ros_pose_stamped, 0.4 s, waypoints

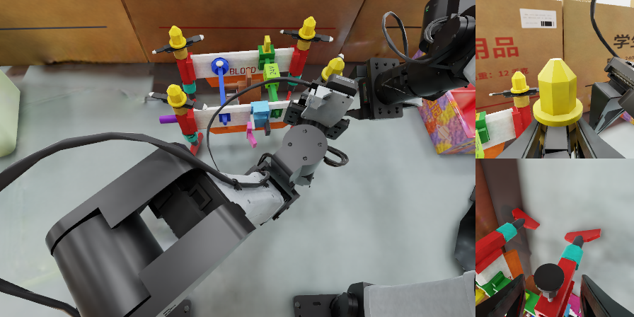R 390 -229 169, 42 29 -86, -89 -6 -45, 49. L 388 -167 222, 90 -41 18, -41 -91 -3, 28. Camera 80 6 553, 43 -1 -90, -3 -100 0
right_pose: {position: {x: 0.3897, y: -0.2290, z: 0.1687}, orientation: {x: -0.726, y: 0.635, z: -0.064, w: 0.256}}
right_gripper: {position: 0.0487}
left_pose: {position: {x: 0.3879, y: -0.1672, z: 0.2217}, orientation: {x: 0.625, y: -0.145, z: 0.752, w: 0.151}}
left_gripper: {position: 0.0277}

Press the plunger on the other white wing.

right_pose: {position: {x: 0.3970, y: -0.2284, z: 0.1609}, orientation: {x: -0.724, y: 0.636, z: -0.068, w: 0.257}}
right_gripper: {position: 0.0486}
left_pose: {position: {x: 0.3874, y: -0.1679, z: 0.2173}, orientation: {x: 0.637, y: -0.144, z: 0.743, w: 0.145}}
left_gripper: {position: 0.0000}
